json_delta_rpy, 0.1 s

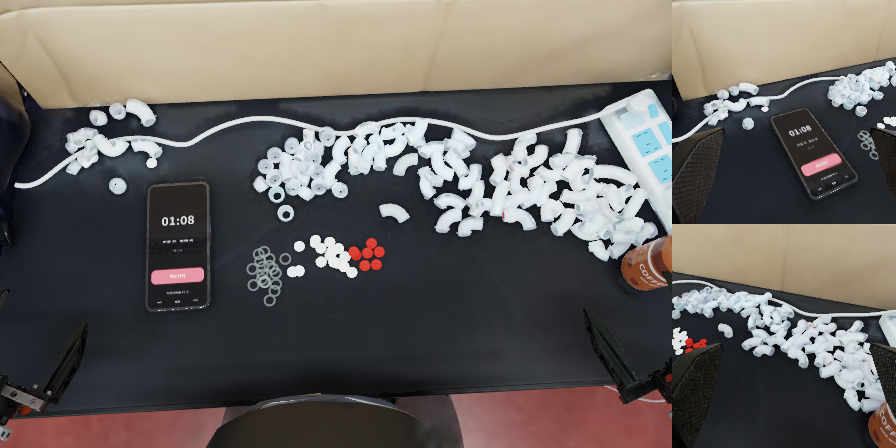R 167 -278 189, 89 37 -28, 37 -93 -5, 82. L 170 278 184, 89 -37 -26, -37 -93 4, 82. Camera 107 -3 766, 24 0 -97, -3 -100 -1

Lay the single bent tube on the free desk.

{"right": {"position": {"x": 5.5, "y": 7.9, "z": -6.0}, "rotation": {"roll": -0.9, "pitch": 1.9, "yaw": 0.4}, "grip": 0.91}}
